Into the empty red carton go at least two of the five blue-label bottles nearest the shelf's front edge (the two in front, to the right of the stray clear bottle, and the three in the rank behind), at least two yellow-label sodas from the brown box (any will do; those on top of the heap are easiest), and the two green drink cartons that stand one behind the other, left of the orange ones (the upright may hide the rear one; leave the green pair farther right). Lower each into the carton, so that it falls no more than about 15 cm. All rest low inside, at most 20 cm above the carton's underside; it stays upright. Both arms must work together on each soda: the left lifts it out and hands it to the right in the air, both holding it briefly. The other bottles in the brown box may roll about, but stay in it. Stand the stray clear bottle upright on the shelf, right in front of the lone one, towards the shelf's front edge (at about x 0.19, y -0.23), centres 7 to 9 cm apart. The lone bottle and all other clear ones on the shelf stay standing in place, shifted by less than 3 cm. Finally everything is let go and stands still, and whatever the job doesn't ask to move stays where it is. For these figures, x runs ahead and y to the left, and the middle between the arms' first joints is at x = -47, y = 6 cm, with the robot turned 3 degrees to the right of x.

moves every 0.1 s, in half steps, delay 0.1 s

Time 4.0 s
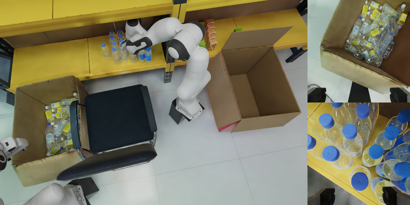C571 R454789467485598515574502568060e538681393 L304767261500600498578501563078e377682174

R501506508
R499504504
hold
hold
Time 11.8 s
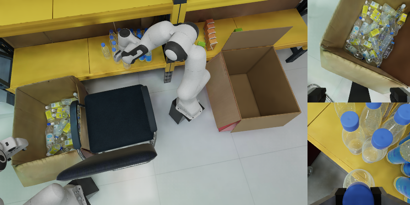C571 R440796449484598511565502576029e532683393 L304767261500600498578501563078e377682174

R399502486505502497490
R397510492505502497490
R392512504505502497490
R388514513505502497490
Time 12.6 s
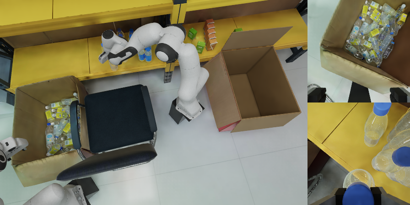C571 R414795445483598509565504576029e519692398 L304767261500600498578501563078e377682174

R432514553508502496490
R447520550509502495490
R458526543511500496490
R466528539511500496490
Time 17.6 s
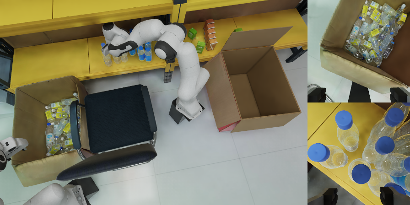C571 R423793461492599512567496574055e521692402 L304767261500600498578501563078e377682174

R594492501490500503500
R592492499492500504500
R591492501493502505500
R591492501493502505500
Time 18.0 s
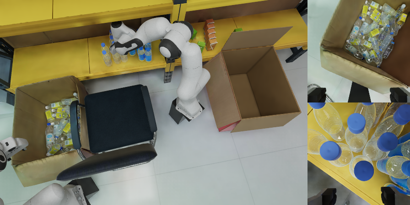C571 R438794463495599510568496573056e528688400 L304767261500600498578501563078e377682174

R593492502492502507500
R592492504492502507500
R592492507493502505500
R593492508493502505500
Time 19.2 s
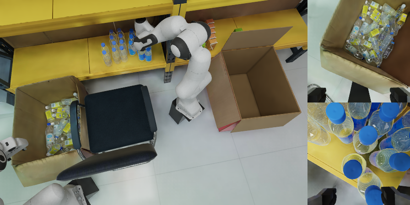C571 R478796469501600504573497569056e543680393 L304767261500600498578501563078e377682174

R529490502498500509500
R523490503498500509500
R519490502498500509500
R516488502498500509500
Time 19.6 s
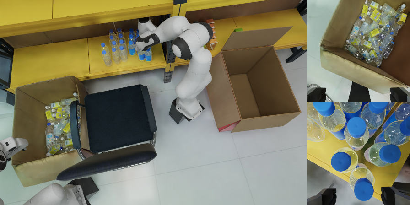C571 R483796470502600504573496568056e545679392 L304767261500600498578501563078e377682174

R514488501497498510500
R514488501497498510500
R512488502498498509500
R507488501498500509500
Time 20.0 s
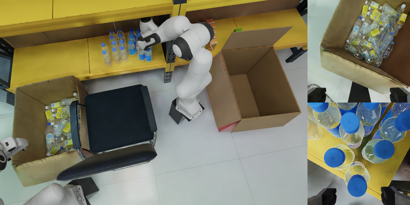C571 R486796471501600503574497568056e546679391 L304767261500600498578501563078e377682174

R501488498498500509500
R497488498500498510500
R494488498500498510500
R494488498500498510500
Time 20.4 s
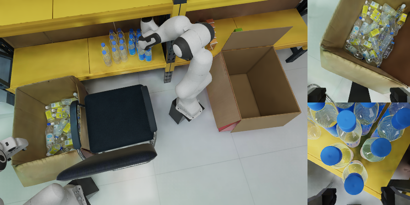C571 R488796471501600503574497567056e546678391 L304767261500600498578501563078e377682174

R496490499499498507500
R498492499
hold
hold
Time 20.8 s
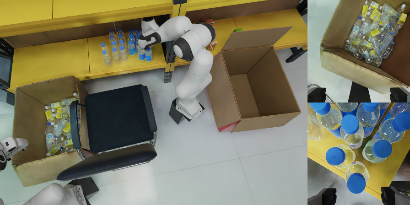C571 R487794470498600502573500568056e547678390 L304767261500600498578501563078e377682174

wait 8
R499520502
R497536500
R496546499
R494552501
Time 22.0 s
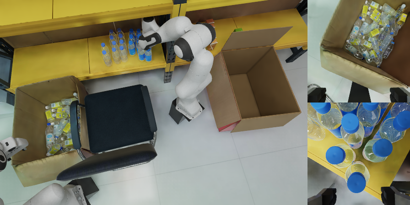C571 R487796470497600503573500568056e547678390 L304767261500600498578501563078e377682174

R493550502
R492544504
R491538505
R489534504
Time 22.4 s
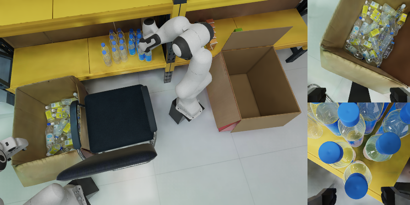C571 R488801469497600503573500568056e546679392 L304767261500600498578501563078e377682174

R490532503
R490534503
R490528503
R490524503
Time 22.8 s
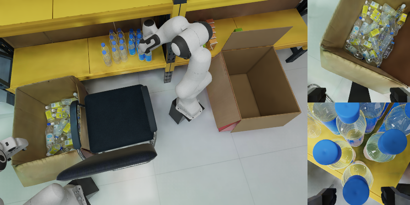C571 R487803469497600503573501568056e545680394 L304767261500600498578501563078e377682174

R490518503
R490516503
R490514503
R490514503
R490514503
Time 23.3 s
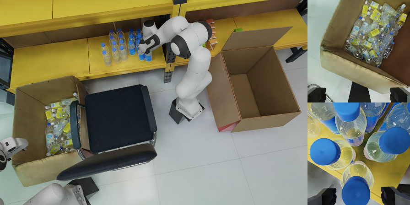C571 R487805469497600502573501568056e544680395 L304767261500600498578501563078e377682174

R490510503
R492506504
R492500504
R493498505
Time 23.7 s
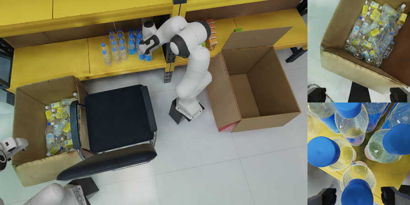C571 R487806469497600502573501568056e543681396 L304767261500600498578501563078e377682174

R498496503
hold
R504498501
R504500498
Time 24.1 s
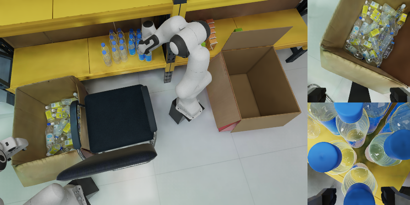C571 R486806470497600502573501568056e543681396 L304767261500600498578501563078e377682174

R504500498
R504500498
R504500498
R504500498
R504500498
R504500498
R504500498500500500460
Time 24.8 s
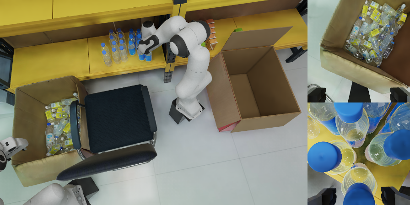C571 R486806470497600503573500568056e543681396 L304767261500600498578501563078e377682174

R503498500500500500460
R503498500500500500460
R503498500500500500470
R503498500500500500470
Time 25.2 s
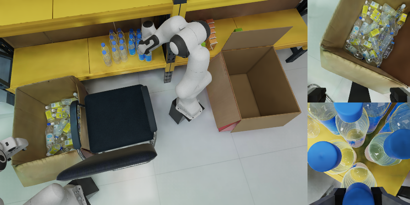C571 R486806470497600502573500568030e543681396 L304767261500600498578501563078e377682174

R503498500500500500470
R503474500
R503450500
R503450500
R502452501
R499460502
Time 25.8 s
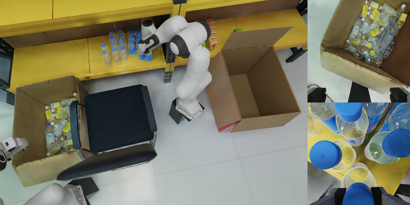C571 R486805469499600501573500568030e543680395 L304767261500600498578501563078e377682174

R499468502
R500476500
R500486500
R501494498
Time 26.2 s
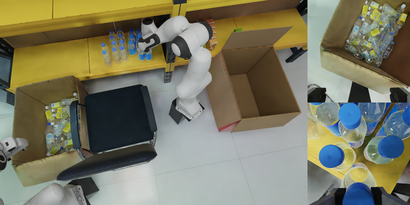C571 R486800470498600503573500568030e545679393 L304767261500600498578501563078e377682174

hold
R501504498
R501504498
R501504498
hold
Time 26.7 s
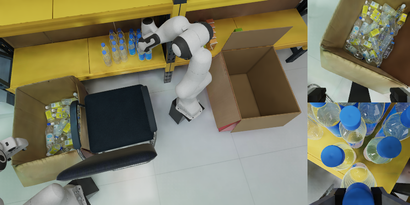C571 R486800470498600503573500568030e545679392 L304767261500600498578501563078e377682174

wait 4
R502494471499502502490
R505486443
R509478415500506500490
R505474420
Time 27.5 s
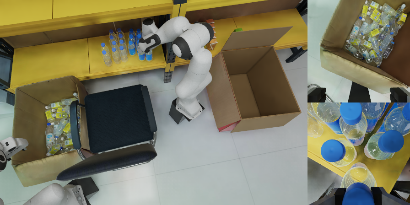C571 R487800467498600502573500568030e546679391 L304767261500600498578501563078e377682174

R508468412502510501490
R512464408502514501490
R516464400502518501490
R513468416502516501490
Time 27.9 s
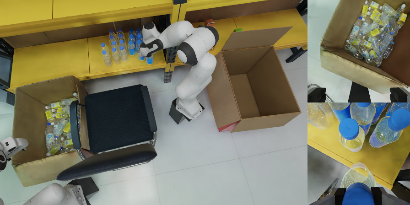C571 R489797456498600502576500566030e551676382 L304767261500600498578501563078e377682174

R523464416502520501490
R532460418500524500490
R538458413500526500490
R530462430502522501490
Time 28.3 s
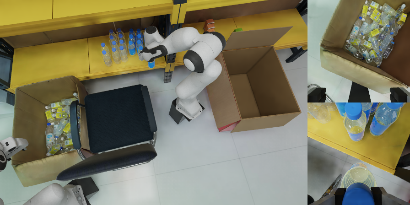C571 R493793445499600502581500559030e558675371 L304767261500600498578501563078e377682174

R543460442502522501490
R557460454500522500490
R574456459500526500490
R561462472500522500490
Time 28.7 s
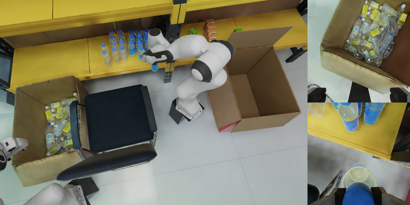C571 R501789437500600501586499551030e566676359 L304767261500600498578501563078e377682174

R569462484500522503490
R576462491500522503490
R587462497499524502490
R571466498500520500490
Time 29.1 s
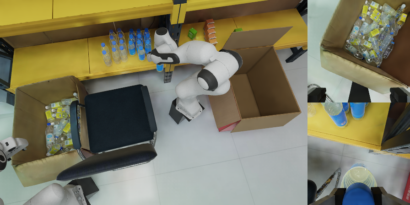C571 R511785435500600500591500542030e573679349 L304767261500600498578501563078e377682174

R574466503503516500490
R579466507504514498490
R592466512502516497490
R580470512502512497490
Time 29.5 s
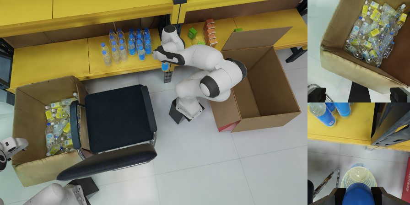C571 R522782435499600498594502533030e577682340 L304767261500600498578501563078e377682174

R583470512504512495490
R587472513504514495490
R597470513502516494490
R583474512504512495490
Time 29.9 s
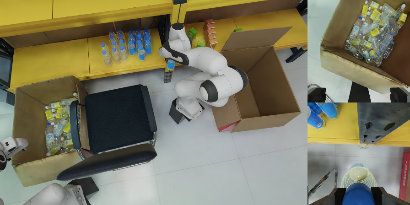C571 R533779437499600497597502525030e578685334 L304767261500600498578501563078e377682174

R584474513504512495490
R588476514505514494490
R598476514505516494490
R583478512504512495490
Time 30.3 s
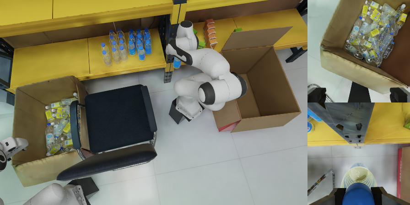C571 R545776438498600498598502518030e576687329 L304767261500600498578501563078e377682174

R585478512502512494490
R590478512502514494490
R600476516502516494490
R586474514502512494490
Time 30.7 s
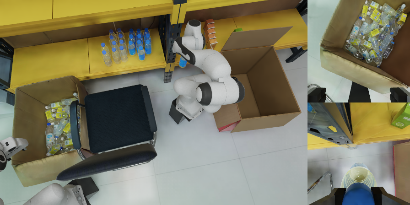C571 R557776440498600498599502510030e574689327 L304767261500600498578501563078e377682174

R587472516502514494490
R592472517501514493490
R602474520501516493490
R588478518501514493490
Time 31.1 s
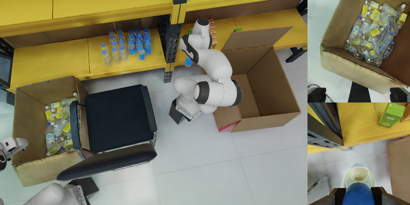C571 R568774441497600499600503503030e571689326 L304767261500600498578501563078e377682174

R592480519499514492490
R597482523497516490490
R607484526496518492490
R594488526496514492490
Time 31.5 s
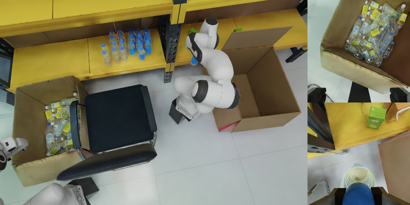C571 R579771442497600502600503495030e569689325 L304767261500600498578501563078e377682174

R600492528493514492490
R603494531495516491490
R614494534495518491490
R599496533495514491490
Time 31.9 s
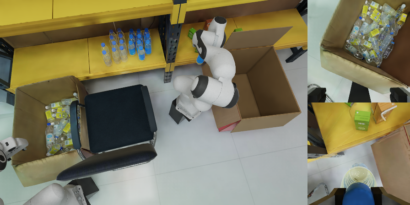C571 R591770443497600502599504487030e568687328 L304767261500600498578501563078e377682174

R604500534495514491490
R608502532496516489490
R618502532496518489490
R603502528496514489490
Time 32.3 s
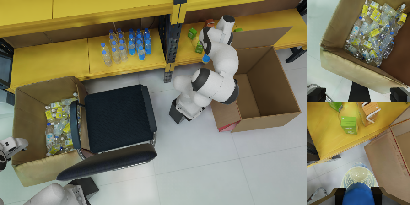C571 R602769445496600503598504479030e568684334 L304767261500600498578501563078e377682174

R607504526495514491490
R611506524495516491490
R621508525494518488490
R605508522494514488490
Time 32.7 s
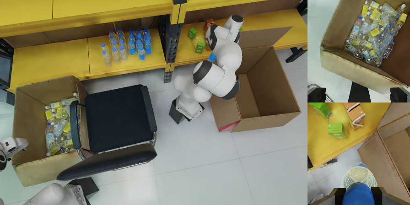C571 R614769446496600504596505471030e569681340 L304767261500600498578501563078e377682174

R608514519493516489490
R609516517493516489490
R618520515493520489490
R601516514495516491490
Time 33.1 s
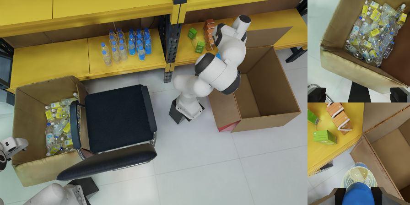C571 R626770447497600504593504463030e570679347 L304767261500600498578501563078e377682174

R602520512493516492490
R604526511495518493490
R611530509495520493490
R595526509494516495490
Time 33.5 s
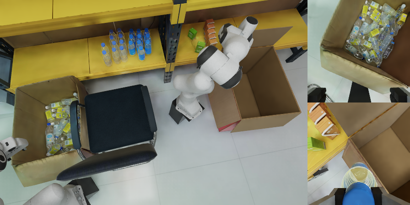C571 R638773446499600504590503456030e572677354 L304767261500600498578501563078e377682174

R596532505494516495490
R598536502494518495490
R607542498495520493490
R592536499495516493490
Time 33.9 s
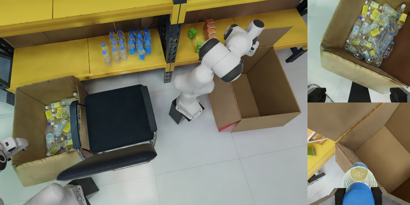C571 R649777444498600504586504448030e575676363 L304767261500600498578501563078e377682174

R592542494492516494490
R591546491492518494490
R598552486492518494490
R586544489492514491490
